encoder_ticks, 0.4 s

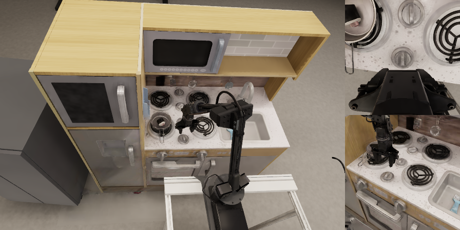R joints 18 23 25 1 42 9, 287 94 153, -1 0 -100, 14 -99 -1, 41. Camera -194 257 940, 58 -11 -81, -9 -99 8
2258,2308,2337,2055,2524,2153,41

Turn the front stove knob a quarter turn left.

done
